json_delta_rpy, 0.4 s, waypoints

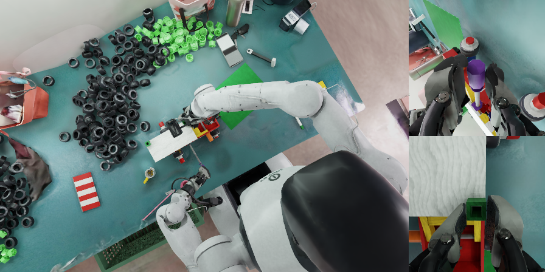R 430 152 135, -1 47 -88, 100 2 0, 21. L 205 183 110, 27 -73 -62, -3 64 -77, 18. Camera 296 130 1265, 4 -2 -100, -48 -88 0

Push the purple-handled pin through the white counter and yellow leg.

{"right": {"grip": 0.00}, "left": {"position": {"x": 7.8, "y": 0.2, "z": 0.2}, "rotation": {"roll": 0.1, "pitch": -0.1, "yaw": 0.0}, "grip": 0.00}}
